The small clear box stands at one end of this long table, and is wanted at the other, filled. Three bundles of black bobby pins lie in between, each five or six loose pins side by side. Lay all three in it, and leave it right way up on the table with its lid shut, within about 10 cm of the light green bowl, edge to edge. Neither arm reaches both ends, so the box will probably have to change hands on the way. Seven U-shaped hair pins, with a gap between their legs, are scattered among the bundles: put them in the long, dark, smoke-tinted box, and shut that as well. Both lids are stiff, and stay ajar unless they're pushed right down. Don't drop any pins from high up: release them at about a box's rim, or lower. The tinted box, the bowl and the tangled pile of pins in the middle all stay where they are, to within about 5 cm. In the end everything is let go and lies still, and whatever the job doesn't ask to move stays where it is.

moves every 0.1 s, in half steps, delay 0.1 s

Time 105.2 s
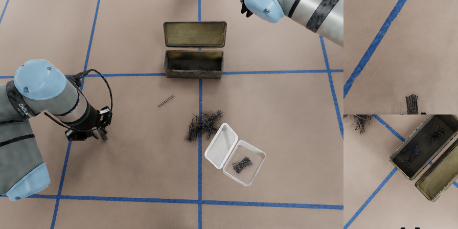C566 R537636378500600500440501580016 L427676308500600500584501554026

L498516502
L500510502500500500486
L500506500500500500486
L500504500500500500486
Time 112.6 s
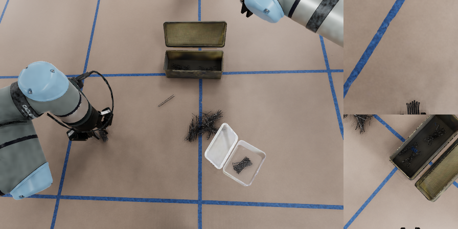C566 R537636378500600500440501580016 L427678309500600500585501553026

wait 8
L500502500
hold
hold
hold
hold
hold
hold
L500500500500500500474
L500500500500500500474
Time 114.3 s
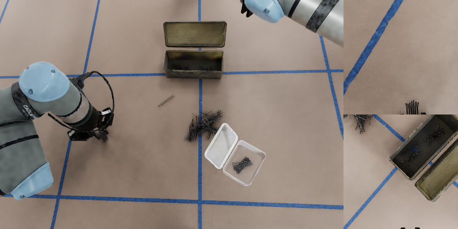C566 R537636378500600500440501580016 L427679309500600500585500553026

L500500500500500500474
hold
L500500500500500500487
L500500500500500500487
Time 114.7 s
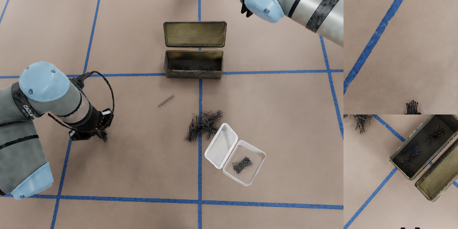C566 R537636378500600500440501580016 L427679309500600500585500553012

L500500500500500500487
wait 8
L504472500
L508444498
L536400492500506500490
L561364487500508500490
L585340480500512500490
L603326477500514498490
